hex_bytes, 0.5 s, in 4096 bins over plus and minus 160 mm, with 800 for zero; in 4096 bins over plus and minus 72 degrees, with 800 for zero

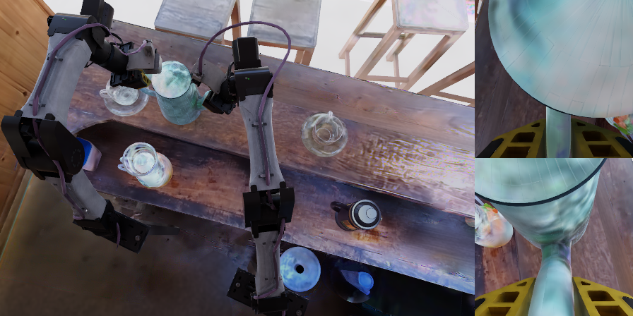R -69 804 353, -57 79 22, 41 5 91, 26. L -238 801 403, 48 88 1, 1 1 -100, 16. Camera 1121, 0 97 23, 100 0 0

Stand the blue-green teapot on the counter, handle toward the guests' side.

72A7ED8EB8167E880FFFF7438218F37F07EB7F0FFF
